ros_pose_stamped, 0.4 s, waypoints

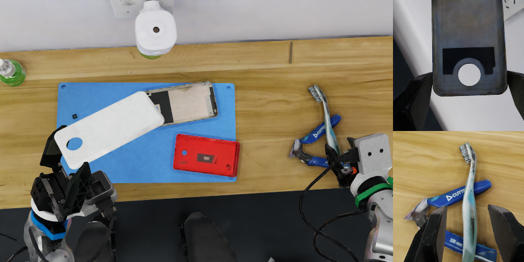R 268 -300 52, 74 23 -63, 28 -96 -2, 40. L 225 132 250, 67 -35 66, 73 50 -47, 69. Camera 144 9 864, 18 -6 -98, 1 -100 6
right_pose: {position: {x: 0.2683, y: -0.3001, z: 0.0525}, orientation: {x: -0.894, y: -0.123, z: -0.426, w: 0.071}}
right_gripper: {position: 0.0400}
left_pose: {position: {x: 0.2251, y: 0.1317, z: 0.2504}, orientation: {x: -0.038, y: 0.413, z: -0.496, w: 0.763}}
left_gripper: {position: 0.0690}

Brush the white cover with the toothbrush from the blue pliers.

right_pose: {position: {x: 0.2677, y: -0.2999, z: 0.0528}, orientation: {x: -0.894, y: -0.123, z: -0.425, w: 0.069}}
right_gripper: {position: 0.0387}
left_pose: {position: {x: 0.2163, y: 0.1226, z: 0.2551}, orientation: {x: 0.041, y: 0.346, z: -0.485, w: 0.802}}
left_gripper: {position: 0.0278}
